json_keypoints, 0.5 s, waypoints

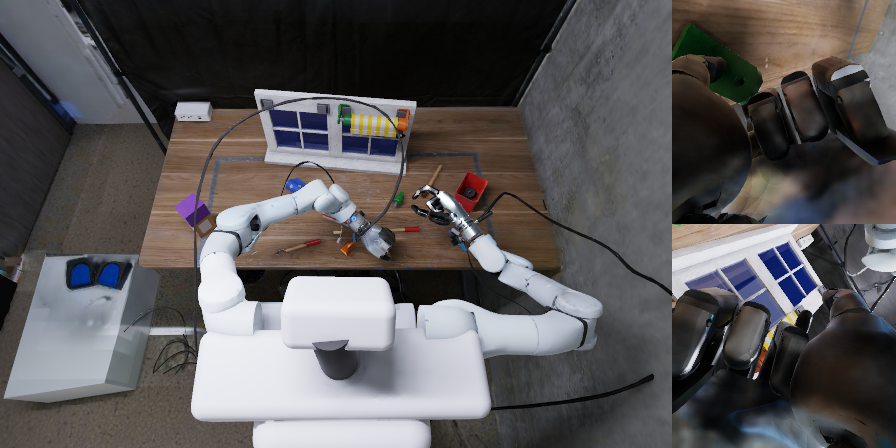R 457 -222 230, 19 95 -25, -98 16 -11, 19, tips -20 -146 242, -20 -174 242, -5 -142 145, 20 -138 143, 37 -147 131. L 382 -143 24, 29 -35 -89, -54 -83 15, 4, tips -37 159 225, -38 173 223, -20 155 132, 0 156 130, 15 166 116. Camera -180 -10 1308, 46 2 -89, 2 -100 -2
{"right": {"points": [435.1, -336.0, 260.3, 476.7, -225.2, 232.5, 438.3, -218.8, 228.0], "thumb": [-20.3, -146.2, 242.2], "index": [-19.6, -174.1, 242.0], "middle": [-5.0, -142.1, 144.8], "ring": [20.5, -138.0, 143.3], "little": [36.7, -147.4, 131.1]}, "left": {"points": [347.1, -101.0, 130.8, 375.1, -152.5, 25.4, 388.1, -132.7, 21.9], "thumb": [-37.0, 159.4, 224.6], "index": [-37.8, 173.4, 223.2], "middle": [-19.7, 154.6, 132.4], "ring": [0.2, 155.6, 130.2], "little": [14.8, 166.0, 116.0]}}

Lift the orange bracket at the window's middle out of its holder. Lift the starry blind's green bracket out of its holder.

{"right": {"points": [435.1, -336.0, 260.2, 477.9, -225.5, 232.2, 437.1, -218.7, 227.5], "thumb": [-20.1, -146.6, 242.0], "index": [-19.5, -173.6, 241.8], "ring": [20.5, -137.9, 143.5]}, "left": {"points": [347.9, -99.5, 128.6, 375.4, -151.9, 23.4, 389.5, -130.5, 19.6], "thumb": [-37.7, 157.8, 225.5], "index": [-38.3, 174.8, 223.9]}}
